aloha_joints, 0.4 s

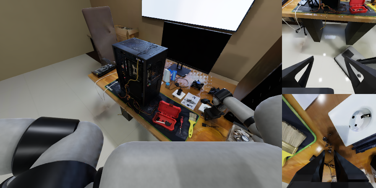R joints -5 50 -8 -99 4 80 -43, 423 -406 14, 0 1 -100, 25 -97 -1, 25. L joints 23 117 -55 -105 46 -64 -6, 200 397 87, 63 -48 -61, -61 -80 0, 89. Torso joints 658. Base. Camera 62 61 634, 70 0 -72, 0 -100 0
[0.393, 2.040, -0.952, -1.829, 0.812, -1.119, -0.105, 0.99, -0.095, 0.866, -0.143, -1.736, 0.077, 1.395, -0.744, 0.28, 0.658, 0.000, 0.000, 0.000]

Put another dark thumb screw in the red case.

[0.393, 2.040, -0.952, -1.829, 0.812, -1.119, -0.105, 1.00, -0.101, 0.865, -0.148, -1.714, 0.127, 1.377, -0.690, 0.21, 0.658, 0.000, 0.000, 0.000]
